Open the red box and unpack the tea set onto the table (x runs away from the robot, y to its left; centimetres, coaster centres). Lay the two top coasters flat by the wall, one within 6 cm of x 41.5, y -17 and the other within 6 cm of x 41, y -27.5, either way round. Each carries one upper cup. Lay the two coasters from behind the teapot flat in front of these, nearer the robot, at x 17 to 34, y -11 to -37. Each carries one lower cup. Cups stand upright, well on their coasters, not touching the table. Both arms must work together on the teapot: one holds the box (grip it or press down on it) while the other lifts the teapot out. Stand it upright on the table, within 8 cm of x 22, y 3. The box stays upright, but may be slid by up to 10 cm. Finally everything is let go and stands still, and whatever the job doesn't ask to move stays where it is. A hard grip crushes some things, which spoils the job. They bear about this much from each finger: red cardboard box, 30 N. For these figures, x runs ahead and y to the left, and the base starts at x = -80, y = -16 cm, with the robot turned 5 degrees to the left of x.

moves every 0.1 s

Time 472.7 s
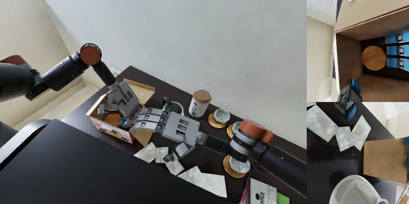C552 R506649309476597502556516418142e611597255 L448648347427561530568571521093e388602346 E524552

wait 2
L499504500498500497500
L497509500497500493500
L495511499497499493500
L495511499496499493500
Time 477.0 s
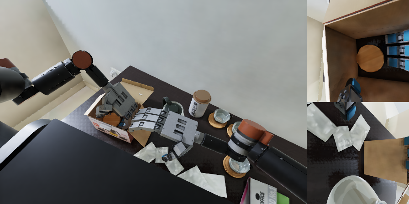C552 R504649310476597502556515418142e610600254 L445653348435571526576563518093e377603343 E524552

hold
hold
L497501500499500498500
L495501500498500497500
L494501501499500498500
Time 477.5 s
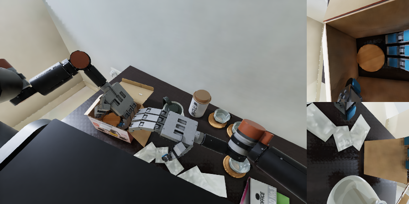C552 R504649310476597502556515418142e610600254 L444654348437573525577561517094e375603342 E524552

L495501502499500498500
L496501501
L496501501
L497501501
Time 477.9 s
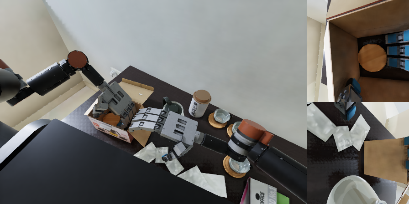C552 R504649310476597502556515418142e610600254 L442654348438575524578560516094e373603342 E524552

hold
L499501500
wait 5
L499500501
L498500501501500501500
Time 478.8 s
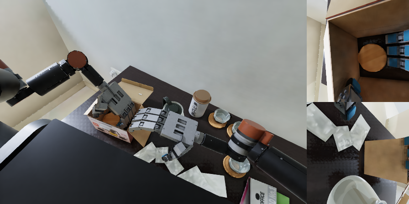C552 R504649310476597502556515418142e610600254 L442654348438575524578560516094e373603341 E524552

L498500501501500502500
L499500500501500502500
hold
L500500501501500501500
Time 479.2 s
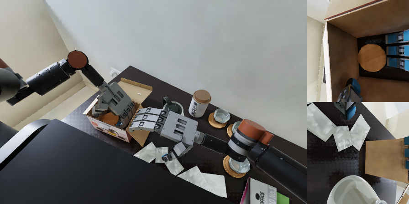C552 R504649310476597502556515418142e610600254 L441654349436573525577561517093e373603342 E524552

hold
hold
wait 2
R500497500
R500494500
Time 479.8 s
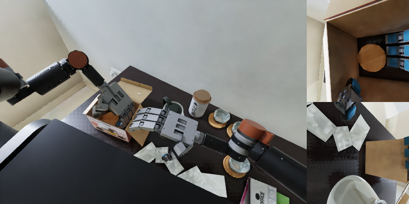C552 R504648310476597502556515418142e610599254 L441654349436572526577562518092e374603342 E524552

R498493502
R497492504
R494495506
R491498508
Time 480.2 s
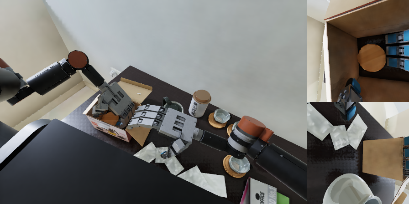C552 R502646312476597502556515418142e609598255 L441654349436572526576562518092e374603342 E524552

R492500507
R493501505
R495501503e491505498
R498501501e496507497
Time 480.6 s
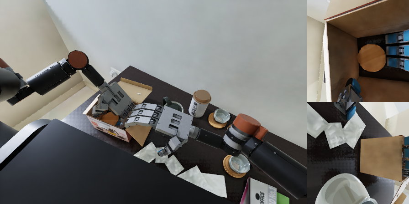C552 R500646314476597502556515418142e604598255 L441654349436572526576562518092e374603342 E524552

hold
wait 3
R499501499
R499502498500501500500
R499502499500502500500
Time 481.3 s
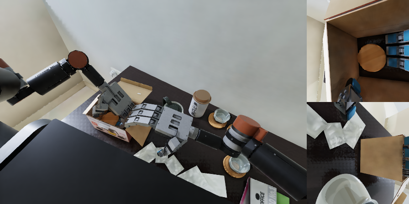C552 R500647313476597502555515418142e604599255 L441654349436572526576562518092e374603342 E524552

R500503499
R501503498
R502503499e502507496
R502504499e501508495
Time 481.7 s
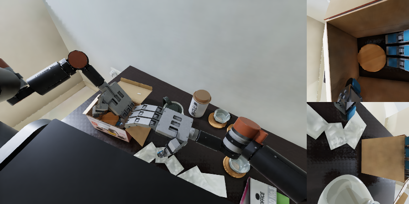C552 R500648313476597502554515418142e605601253 L441654349436572526576562518092e374603342 E524552

R502503499
R502503499
R502504500
R502503500
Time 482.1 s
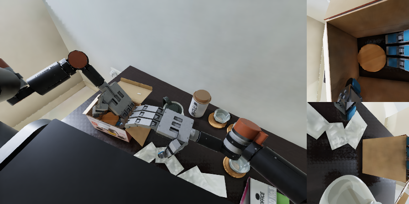C552 R501649312475597502554516418142e605602253 L441654349436572526576562518092e374603342 E524552

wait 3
L499500500
L498499500
L498499501
L498499501
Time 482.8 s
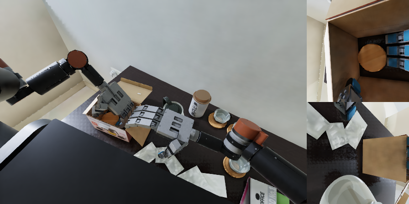C552 R501649312475597502554516417142e605602253 L441654349436572526577562518093e373602342 E524552

L497499501
L497499501
hold
hold
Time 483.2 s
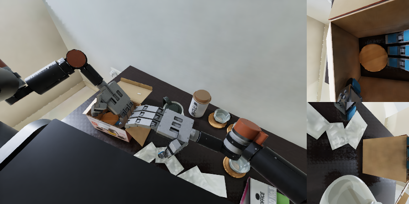C552 R501649312475597502554516417142e605602253 L440653349436572526577562518094e373602342 E524552

hold
hold
hold
L499501500
L499502500
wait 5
L500499500500500502500
L500498500501500504500
L500496500502501504500
L501494500502501504500
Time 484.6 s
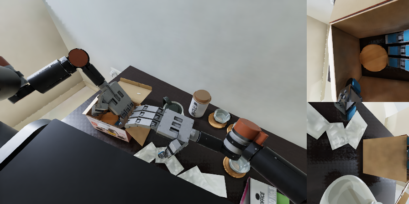C552 R501649312475597502554516417142e605602253 L440653349433569527574565518095e375601343 E524552

L502493500502500505500
L502492499502500505500
L502492499502500504500
L502492500502500503500
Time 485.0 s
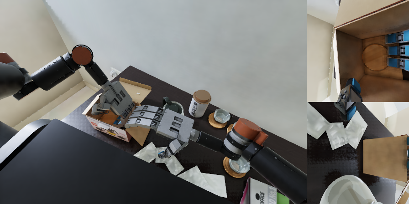C552 R501649312475597502554516417142e605602253 L440649349427562529568570521094e379600346 E524552

L502495501
hold
hold
hold
L501502499499499499500
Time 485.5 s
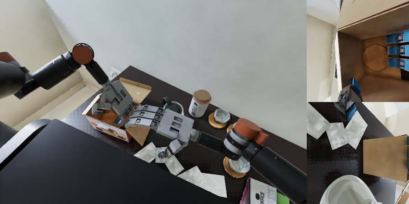C552 R501649312475597502554516417142e605602253 L441648349427562529568570521094e380599346 E524552

L502505498
L502506497499499498500
L502507498498500497500
L500507499498500497500
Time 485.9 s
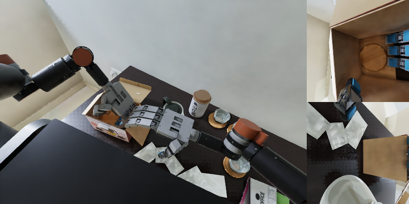C552 R501649312475597502554516417142e605602253 L442651348429565527570568520094e379601345 E524552

L499505499499499497500
L498504500
L498503500
hold
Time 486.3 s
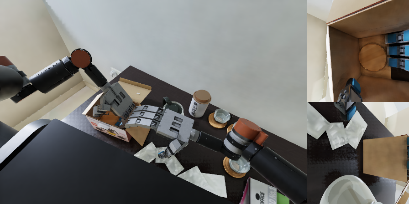C552 R501649312475597502554516417142e605602253 L441653348430567526572567520093e377601344 E524552

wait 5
L499500501
hold
L499500501
L498499501
L498499500
L498500500
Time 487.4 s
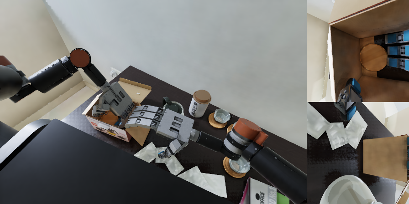C552 R501649312475597502554516417142e605602252 L441652349431567526572567520094e376601344 E524552

L498500501
hold
L499499500
hold
L499499501
L499498501e497494502
L500498500e497494503
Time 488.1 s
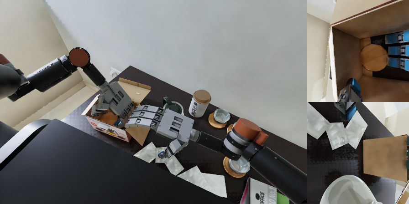C552 R501649312475597502554516417142e605602252 L440652349430567526572567520094e375600344 E524552

L500498500
hold
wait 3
L502495499
L503491499500500499500
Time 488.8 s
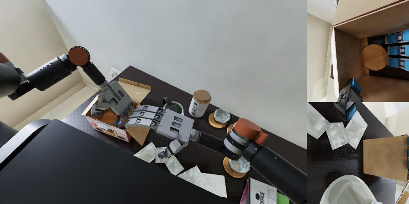C552 R501649312475597502554516417142e605602252 L440650348430567526572567520094e375598345 E524552

L501482500501501499506
L499474500502501501505
L495471503503502502517
L491470505504503502516
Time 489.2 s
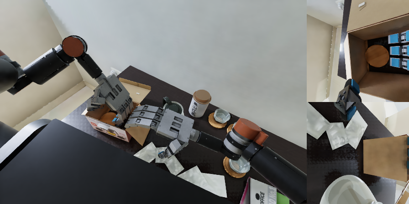C552 R501649312475597502554516417142e605602253 L438639349430565530571567520107e376593348 E524552

L487474511504509501527
L484478517503515501523
L492486519503520501516
L500494521503525499508
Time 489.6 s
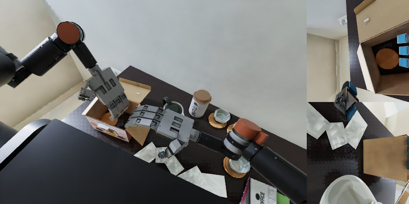C552 R501649312475597502554516417142e605602252 L434631357441562552574567504135e379588351 E524552

L507497521503529498507
L513498521503533498505
L519500517502532499500
L522502513502530499500
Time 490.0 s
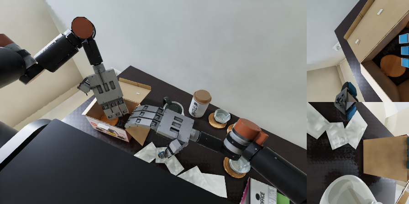C552 R501649312475597502554516417142e605602252 L440631365476560576569566470139e390586354 E524552

L523504509502529499500
L523506507502529500500e528501501
L522508503502526500500e524502499
L521508499502523500500
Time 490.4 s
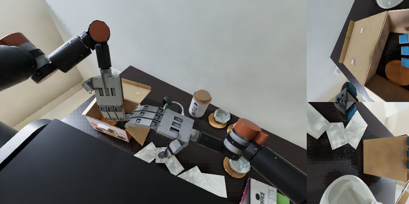C552 R501649312475597502554516417142e605602252 L449634368508558581553566447139e400586354 E524552

L520510496503521500500
L521511494503518499500
L514511495503511500500
L508510495502504500500
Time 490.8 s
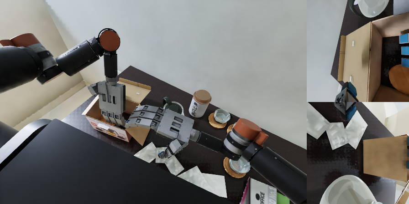C552 R501649312475597502554516417142e605602252 L457639366530554579538569439139e405587353 E524552

L506509496501502500500
L504508497501502501500
L503506498
L502504499
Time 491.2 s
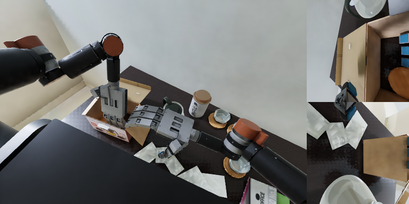C552 R501649312475597502554516417142e605602252 L459642365531553579536570438139e407588352 E524552

hold
hold
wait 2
L498501500
L496502500
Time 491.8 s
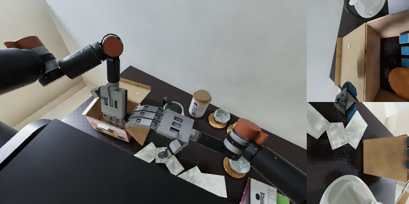C552 R501649312475597502554516417142e605602252 L459642365531553579536570438139e407589352 E524552

L496502500
L496501500
L497500500
L498500501
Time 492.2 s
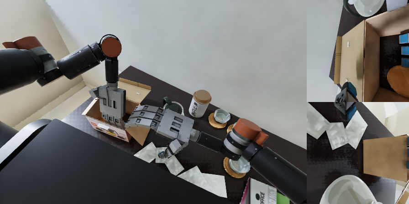C552 R501649312475597502554516417142e605602252 L457643365532553579536570438139e405589352 E524552

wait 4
L499501500
hold
L499501500
L498500501
hold
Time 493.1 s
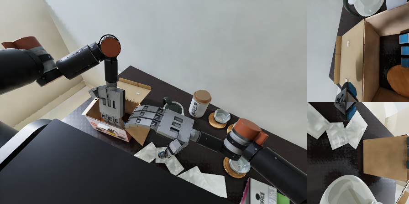C552 R501649312475597502554516417142e605602252 L457643365532553578536570438139e404589352 E524552

hold
hold
hold
L499501500
L499502500
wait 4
L499499501
hold
L499498500
L499497500
L500497501
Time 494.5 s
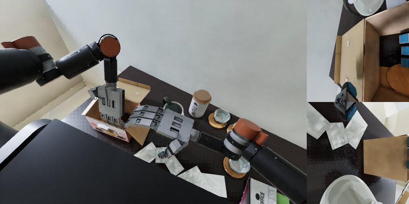C552 R501649312475597502554516417142e605602252 L456642365531553579536570438139e404589353 E524552

L500497500
L500497500
L500498500
hold
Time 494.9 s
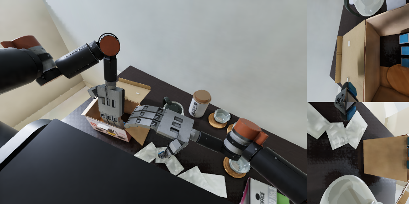C552 R501649312475597502554516417142e605602252 L456641365531553579536570438139e404589353 E524552

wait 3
L502499500
L504499499
L504501498
L504502499
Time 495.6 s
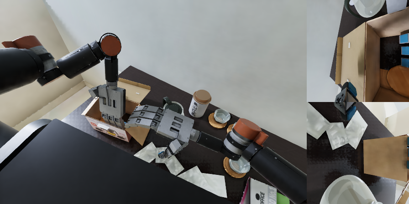C552 R501649312475597502554516417142e605602252 L458641364532553579536570438139e405589353 E524552

L502503499
L500504499
L500504500
L500503500
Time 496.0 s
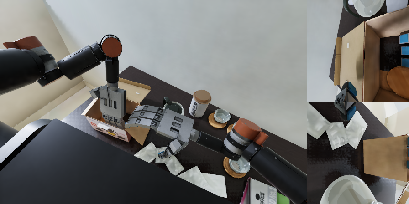C552 R501649312475597502554516417142e605602252 L458643364531553579536570438139e405589352 E524552

hold
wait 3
L500501500
L500502500
hold
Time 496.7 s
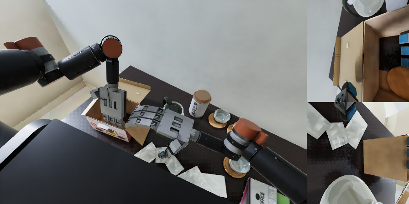C552 R501649312475597502554516417142e605602252 L458643364532553579536570438139e405590352 E524552

L500501500
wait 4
L500501500
hold
L500501500
L500502500
hold
hold
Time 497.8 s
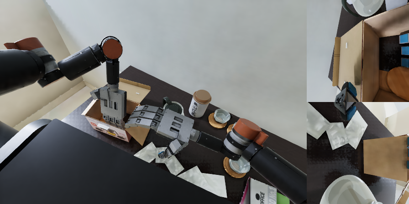C552 R501649312475597502554516417142e605602252 L458644364532553579536570438139e405590352 E524552

hold
hold
hold
L500502500
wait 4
L499499501
L498499501
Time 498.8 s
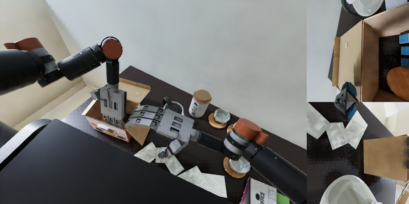C552 R501649312475597502554516417142e605602252 L458645364532553579536570438139e405590352 E524552

L498500501
L498500501
L498500501
L498500500
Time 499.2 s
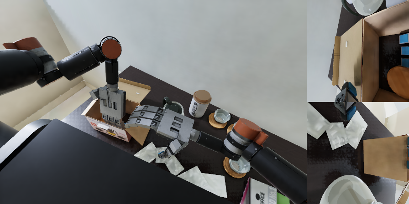C552 R501649312475597502554516417142e605602252 L457645365532553579536570438139e404590352 E524552

hold
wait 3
L499500501
hold
L499499500
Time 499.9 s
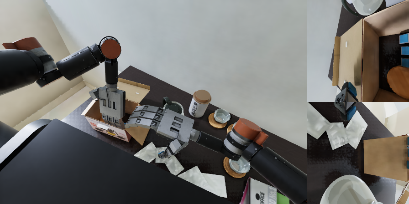C552 R501649312475597502554516417142e605602252 L457645365532553579536570438139e404590352 E524552

L499498500
L500497501
L500497501
L500498500
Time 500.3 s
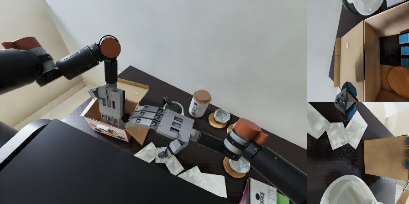C552 R501649312475597502554516417142e605602252 L456644365532553579536570438139e404589352 E524552

L500497500
L500497500
L500497500
hold
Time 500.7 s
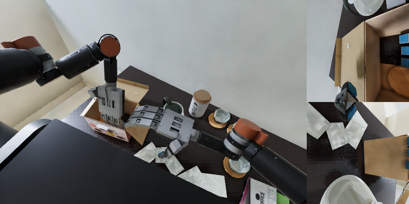C552 R501649312475597502554516417142e605602252 L456643365532553579536570438139e404589353 E524552

hold
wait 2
L500498500
L500495500
L499494500
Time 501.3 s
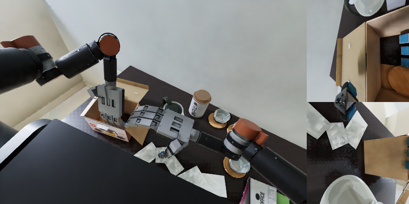C552 R501649312475597502554516417142e605602252 L456641365532553579536570438139e404588353 E524552

L498493500
L498493500
L498493500
L497492501
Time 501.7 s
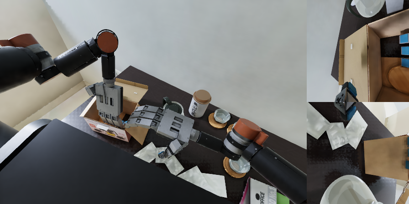C552 R501649312475597502554515417142e605602252 L455638365532553579536570438139e403587353 E524552

L497492501
L497493501
L496493501
L496493501
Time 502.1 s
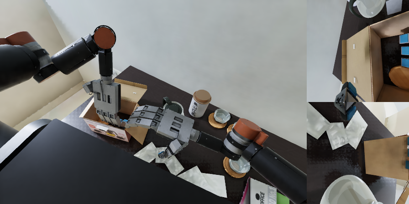C552 R501649312475597502554515417142e605602252 L453635365532553579536570438139e402586354 E524552

L497494501
L498497500
hold
hold
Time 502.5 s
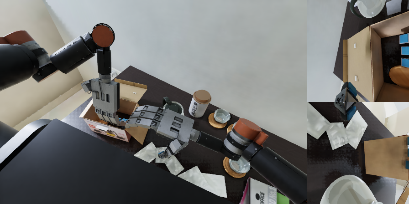C552 R501649312475597502554515417142e605602252 L453633365532553579536570438139e402585354 E524552

hold
L498498500
L496495501501499501500
L495493502
L495492502500499501500
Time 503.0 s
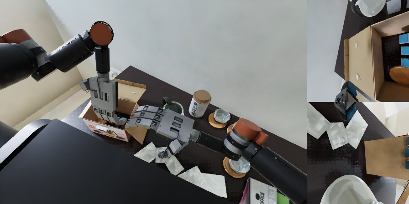C552 R501649312476597502554515417142e605602252 L451631366530553579536571439139e401584355 E524552

L494492502
L493493502500498501500
L493493502
L493493502501499500500
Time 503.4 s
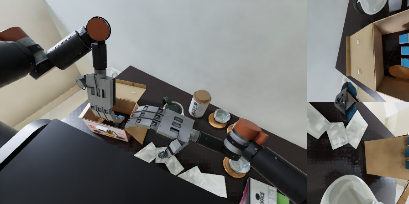C552 R501649312476597502554515417142e605602252 L448628367527553580536572440139e400582355 E524552

L492494502501499501500e493491502
L493495502500499501500e494491502
L496497502
hold
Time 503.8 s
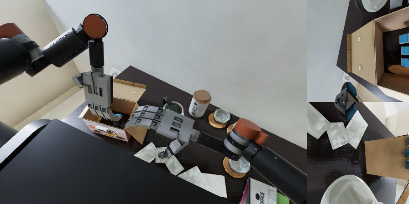C552 R501649312476597502554515417142e605602252 L445626367526553581536572441139e398580356 E524552

hold
hold
L497498501
L494496502500499501500
L493496502
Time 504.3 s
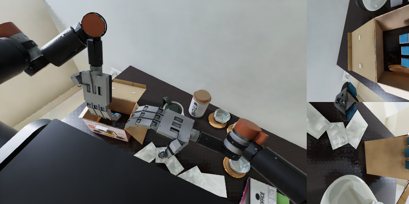C552 R501649312476597502554515417142e605602252 L444625368525553581536573441139e397579356 E524552

L493496502500499500500
L492496503501498500500
L491497503
L491497503500499501500
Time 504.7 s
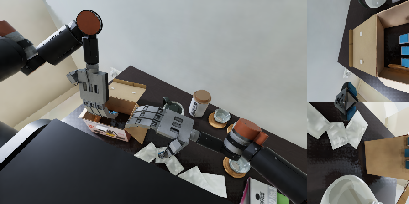C552 R501649312476597502554515417142e605602252 L440624369523553582537573443139e394578356 E524552

L492497502
L496499501
hold
hold
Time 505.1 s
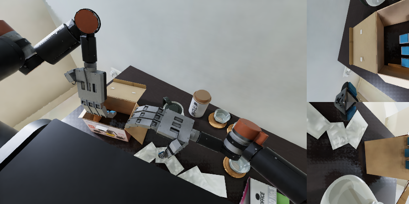C552 R501649312476597502554515417142e605602252 L438623369522553582537573443139e393578356 E524552

hold
hold
L500501500
L500502500
L500502500
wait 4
L501505500
